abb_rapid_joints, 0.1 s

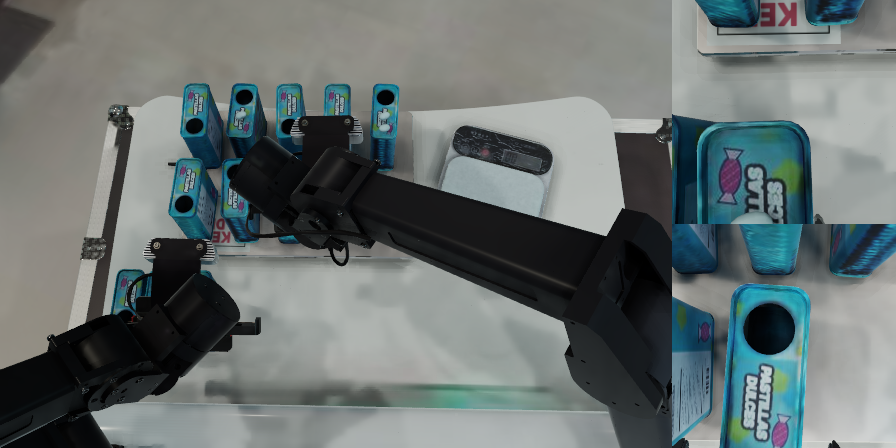R joints 57 118 92 -47 25 53, 304 43 142, 46 -1 -89, 1 -100 1, 51. L joints -49 58 23 -34 -26 -44, 181 203 106, 49 3 -87, 1 -100 -3, 35. Camera 0 1 872, 36 5 -93, 3 -100 -4
T_ROB_R: MoveAbsJ [57.4,117.7,91.9,-47.3,25.2,53.3], vmax, fine, tool0;
T_ROB_R: g_MoveTo 51.1;
T_ROB_L: MoveAbsJ [-48.7,57.9,23.1,-33.8,-25.9,-43.9], vmax, fine, tool0;
T_ROB_L: g_MoveTo 35.0;

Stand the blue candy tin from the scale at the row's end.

T_ROB_R: g_MoveTo 50.9;
T_ROB_L: MoveAbsJ [-48.1,60.5,19.9,-26.1,-24.4,-42.4], vmax, fine, tool0;
T_ROB_L: g_MoveTo 23.0;
